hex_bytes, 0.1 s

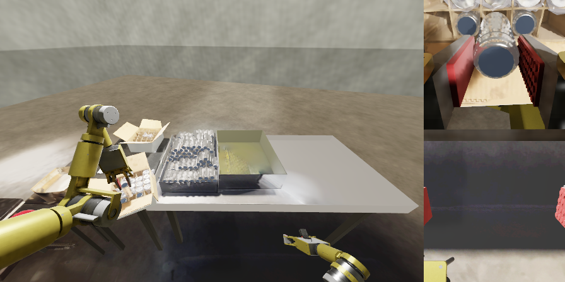R 419 839 316, 0 84 54, 100 0 -1, 83. L -410 563 430, 5 99 -11, 90 0 43, 32. Base. Camera 760, 0 58 81, 100 0 0

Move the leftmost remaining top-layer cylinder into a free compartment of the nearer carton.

8008008008008008000007FD81382D80C7CD809FFF800800800
